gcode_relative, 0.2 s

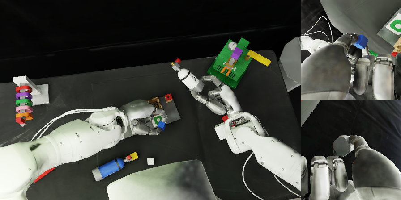R 473 -189 176, 52 82 -24, -76 57 30, 40, tips -55 -70 201, -52 -120 200, -27 -76 100, -7 -79 93, 14 -82 85. L 389 -55 93, -37 -57 -73, 88 -46 -9, 19, tips -43 82 193, -44 110 194, -26 77 98, -6 78 94, 16 80 88. Camera 170 25 1028, 32 -6 -94, -18 -98 0

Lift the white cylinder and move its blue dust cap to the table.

T1 G91 G1 X0.0 Y0.0 Z0.0 A0.0 B0.0 C0.0 S0.0
T2 G91 G1 X-26.8 Y3.9 Z-32.0 A4.9 B-8.0 C-7.8 S0.0
